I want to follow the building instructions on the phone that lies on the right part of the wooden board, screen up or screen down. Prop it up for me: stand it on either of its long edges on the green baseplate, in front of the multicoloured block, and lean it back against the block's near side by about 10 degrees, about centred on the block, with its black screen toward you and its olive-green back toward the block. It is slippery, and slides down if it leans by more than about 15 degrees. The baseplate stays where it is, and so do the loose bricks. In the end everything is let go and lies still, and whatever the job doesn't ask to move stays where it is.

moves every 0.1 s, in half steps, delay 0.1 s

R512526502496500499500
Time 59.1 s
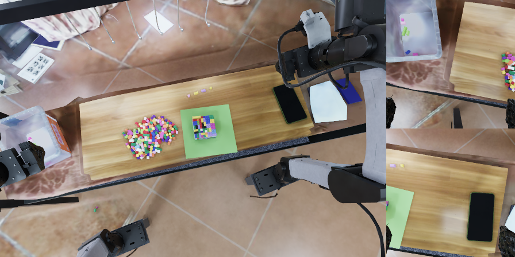C574 R564626333482588544593501536094 L400626268483589543592498539094

R523550506493502496500
R543596510488502492500
R558618517487502489500
R568630523489502488500
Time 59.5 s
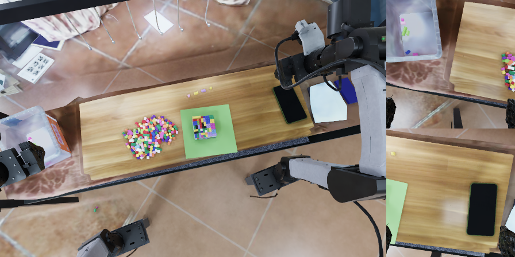C574 R570642332486593533594502533094 L400626268483589543592498539094

R570630530492500487500
R570632536492500485500
R572638538490498484500
R573644539489498484500
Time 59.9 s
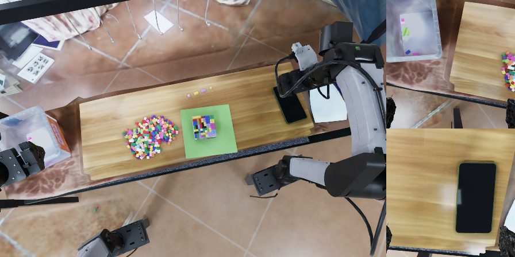C574 R580665333492597522595500530094 L400626268483589543592498539094

R576646538489500484500
R566630535488498485500
R555614531487498487500
R536578525492498491500
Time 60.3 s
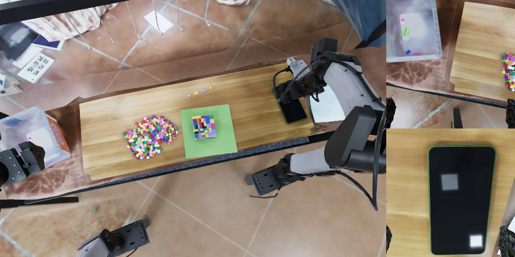C574 R590689337498599511596498529094 L400626268483589543592498539094

R520552515493498496500
R511524506
R509514499
R506506496
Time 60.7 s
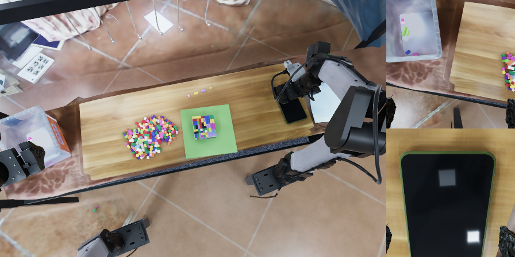C574 R592695339500600509595497530094 L400626268483589543592498539094

R506506496
R506506494
R504506493
R504504493
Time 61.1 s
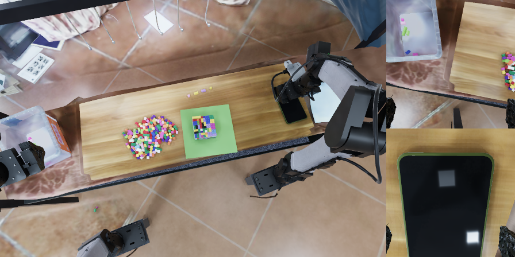C574 R592695339500600509595497530094 L400626268483589543592498539094

R502504494
R501502496
hold
hold
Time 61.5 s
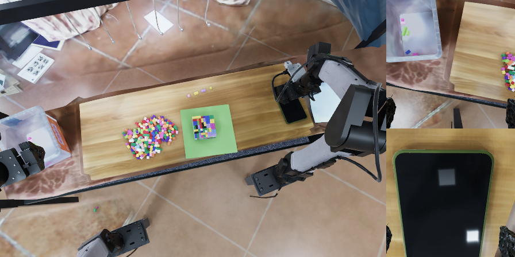C574 R593695339500600508595498530094 L400626268483589543592498539094

hold
R502510494496500501500
R503522491491502501500
R502530488487502502500
R500530487487500502500
R499522489491500503500
R498516493493500502500
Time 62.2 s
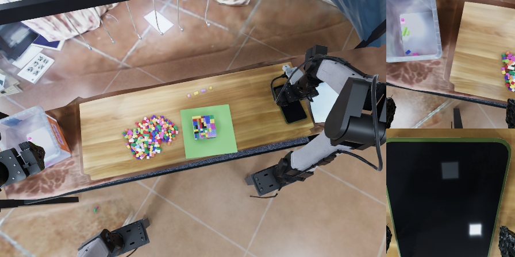C574 R593700337499600502595500530094 L400626268483589543592498539094

R499508496
R499504497
R499502497
R499502497
R497502497497500501476
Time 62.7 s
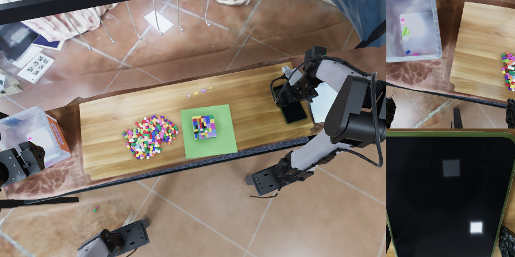C574 R593701337499600500595501530094 L400626268483589543592498539094

R498502499497500501476
R499504497497500501485
R499504497497500501486
R499502497497500501486
R499502497
R499502497
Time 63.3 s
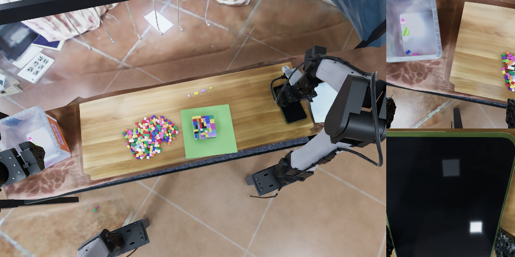C574 R593701337499600500595501530086 L400626268483589543592498539094

R497502497
R497502497
R497502497
R497502497
R499502497
R499502497
R497502497
R499502497
R499502497
R499502497
R499502497
R499486497 L517504506501504496489
R499470497 L536508512503506491489
R497438497 L584520528505516478483
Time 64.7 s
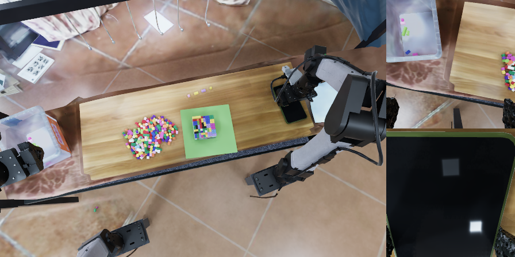C574 R593701337499600499595502530086 L401627269484589543593498538084

R495408496 L622530538509522467488
R484390499506502502490 L655532547516526459483
R470382494509504503490 L666526551520524454489
R433390480511512516490 L670520554523524451484
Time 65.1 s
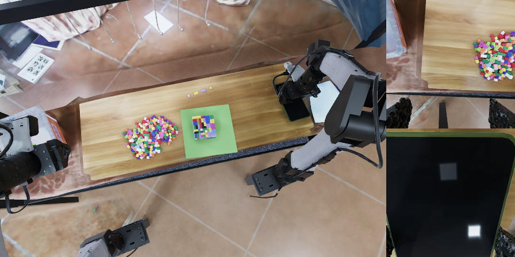C574 R593692336498600496596503529086 L421635274504590543596484523061

R401402474511522529490 L670516559524522447489
R370418465512528540490 L669516562522522446494
R356426463513532544490 L671514563523524444500
R348434458511536548490 L672508566523524442500
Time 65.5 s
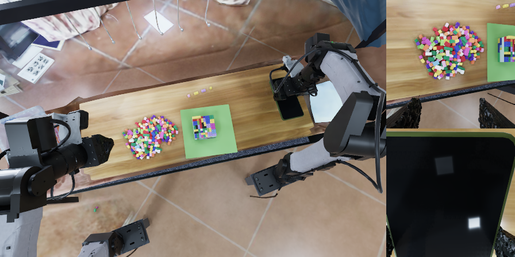C574 R578682333485599501597514522086 L447642282530584545592463507050

R346440455509538549490 L673510568523526442500
R348440458508540551490 L677508571521526442500
R349440467512542552490 L678512574520528441500
R348436477516542554490 L677512571520528441500
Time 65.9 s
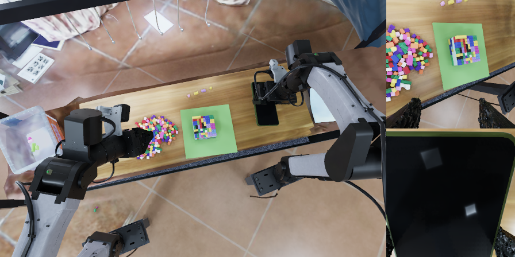C574 R556678324468595503594532508086 L472649290555571544581442492050

R346434487520544555490 L677508569522530440500
R348430494522542556490 L659506567520524452500
R353428500521542558490 L643506564518516464500
R381430509520538553490 L605496552515508473500
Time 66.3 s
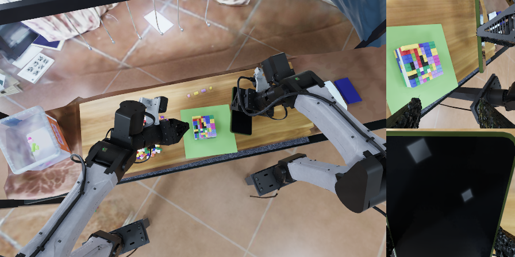C574 R535675316454588512588547495086 L496658299572558539567428481050

R405432519520532547490 L577486542513504481500
R440436529520524536490 L544468533513500485500
R460440533520518528490 L527462528515500488500
R473444531522512522490 L518464521514500490500
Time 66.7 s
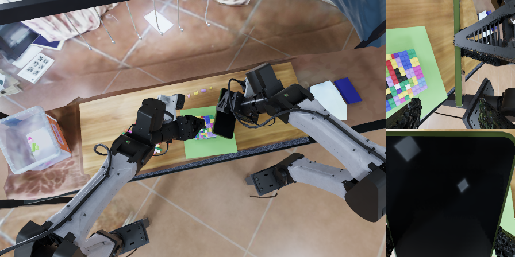C574 R526673316447583517582555484086 L504660302576553538563425479050

R477446526523506520490 L515470518511500493500
R477448524523502520490 L514474515508500494500
R477448524525502519490 L513476513506500494500
R480452523523500518490 L511480512506500496500
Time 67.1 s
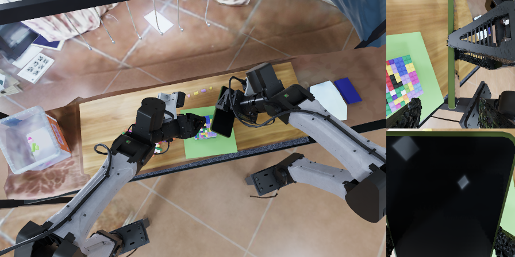C574 R526671317445581520579558483086 L505658303577551540562425477050

R484464518516500514490 L508490507
R489480515510500508490 L505496504
R493492508505500504490
R494496504
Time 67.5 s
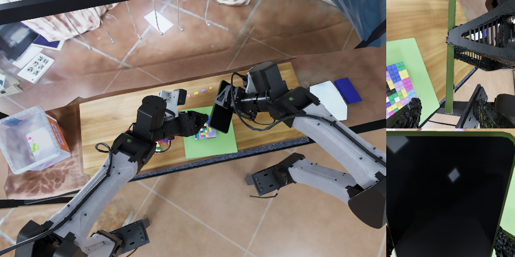C574 R524667319441576526576563487086 L506656304577549540561424476050

R497498501
hold
hold
hold
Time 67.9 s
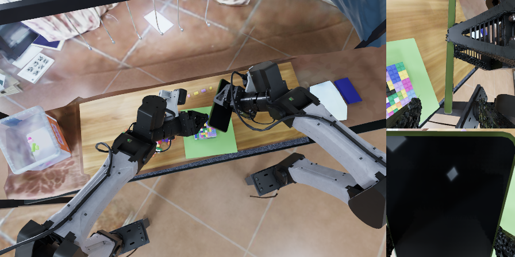C574 R523666319441576527576564487086 L506656304577549541561424476050

L509508503
L518514508
L539526517500502500500
L551532525503502499500
L554532528
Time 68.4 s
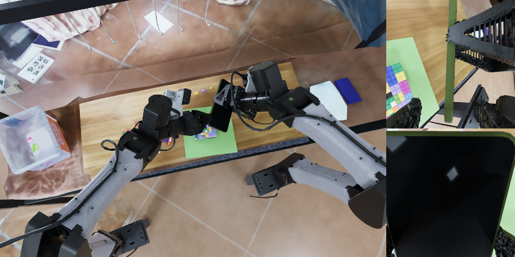C574 R523666319441576527576564487086 L511660306578550539561424476050

L547526528505502497500
L534512524
L523502520505500497500
L511496512
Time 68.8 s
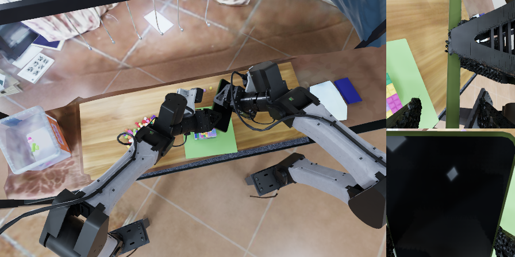C574 R523666319441576527576564487086 L518665309578550538560424475050

L506496508
L503498503503498499460
L501502503501498498460
L501504503500498500471
